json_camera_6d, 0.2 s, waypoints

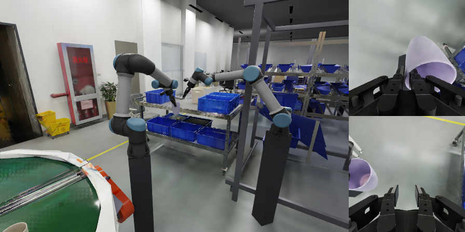R 103 -206 1712, -46 78 43, 32 -30 90, 30. L 8 -105 1599, 42 88 21, 14 -30 94, 7. Camera 646, 0 -95 -30
{"right": {"position": [0.103, -0.206, 1.712], "rotation": [-0.826, -0.553, 0.107, 0.320, -0.304, 0.897], "gripper": 0.030}, "left": {"position": [0.008, -0.105, 1.599], "rotation": [-0.897, 0.364, 0.252, 0.145, -0.297, 0.944], "gripper": 0.007}}

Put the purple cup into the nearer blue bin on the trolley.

{"right": {"position": [0.044, -0.158, 1.653], "rotation": [-0.875, -0.483, -0.016, 0.144, -0.292, 0.946], "gripper": 0.030}, "left": {"position": [0.008, -0.105, 1.599], "rotation": [-0.899, 0.367, 0.241, 0.133, -0.295, 0.946], "gripper": 0.000}}
